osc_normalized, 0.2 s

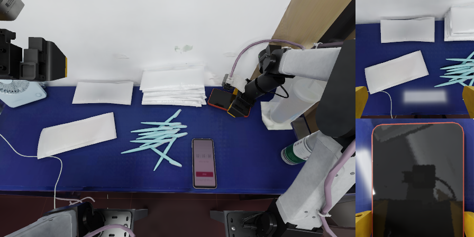R 408 -205 15, 12 40 -91, 92 -38 -4, 84. L 270 273 328, 48 0 -88, -1 -100 -1, 94. Camera 54 2 549, 46 1 -89, 1 -100 -1

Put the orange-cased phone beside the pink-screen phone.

[-0.040, -0.002, 0.113, 0.002, 0.012, 0.001, -0.62, 0.000, 0.000, 0.000, 0.000, 0.000, 0.000, -1.00]
